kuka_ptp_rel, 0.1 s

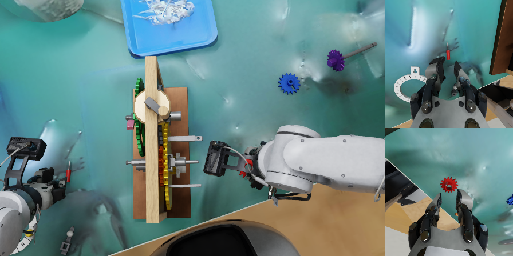R joints -46 -40 12 -115 -44 8 70, 264 -147 53, 7 12 -99, 86 -51 0, 34. L joints 47 -24 -16 -101 14 10 -34, 360 279 59, 30 -26 -92, -38 -92 14, 19. Camera 233 5 946, 17 -5 -98, -30 -96 0

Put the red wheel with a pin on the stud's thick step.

R: PTP_REL {A1 -0.21, A2 -0.47, A3 -0.23, A4 0.98, A5 -0.35, A6 -0.24, A7 -0.67}
L: GRIP(19.5)
